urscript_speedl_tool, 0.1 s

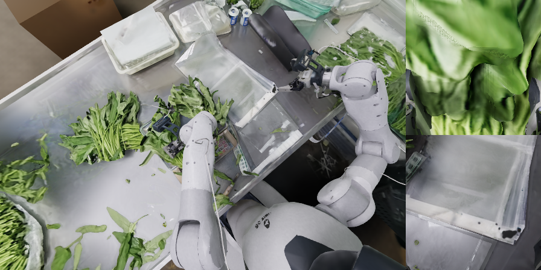R 327 692 394, -73 57 36, 47 4 88, 126. L -120 784 122, -45 89 -8, 59 36 73, 90. Camera 935, 0 98 21, 100 0 0

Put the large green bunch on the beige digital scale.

speedl(in_tool([0.000, 0.000, 0.000, 0.00, 0.00, 0.00]), a=5) # right
rq_move(0) # right
speedl(in_tool([0.004, -0.009, -0.143, -0.04, 0.02, 0.03]), a=5) # left
rq_move(2) # left
